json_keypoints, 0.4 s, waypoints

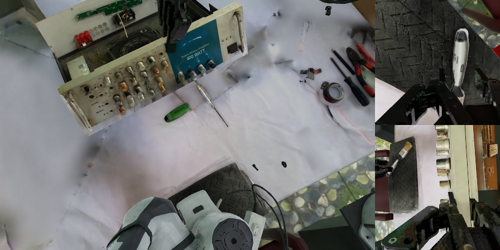R 566 -38 260, -45 38 -81, 88 2 -48, 19. L 183 85 59, 11 12 -99, -72 69 0, 41. Camera 168 108 974, 28 -14 -95, -43 -90 0
{"right": {"points": [620.3, -82.9, 357.4, 549.2, -37.8, 269.7, 583.1, -37.2, 251.1]}, "left": {"points": [169.5, 70.0, 177.3, 161.3, 105.7, 59.1, 205.3, 63.7, 59.0]}}

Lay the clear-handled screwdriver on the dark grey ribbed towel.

{"right": {"points": [618.3, -81.0, 368.5, 554.8, -34.6, 277.4, 572.4, -34.1, 267.5]}, "left": {"points": [200.9, 29.4, 200.1, 203.5, 68.6, 82.8, 242.3, 22.3, 83.7]}}
